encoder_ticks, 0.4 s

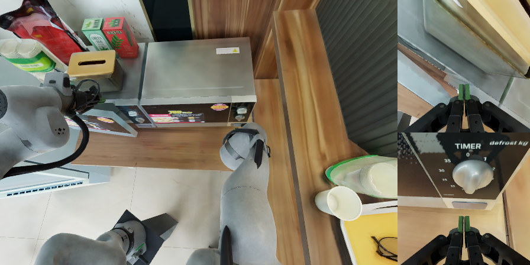R joints 15 42 10 -98 120 170 -133, 697 62 73, 57 48 -67, 62 -78 -2, 1. L joints 20 -19 21 -143 -8 154 -23, 427 569 337, 48 19 -85, 85 -33 41, 0. Camera 366 -9 956, 24 25 -94, 55 -83 -8
2217,2521,2165,936,3411,3988,535,1,2280,1828,2282,426,1957,3799,1781,0

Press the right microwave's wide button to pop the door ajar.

2231,2591,2161,1035,3398,4001,535,1,2280,1828,2282,426,1957,3799,1781,0
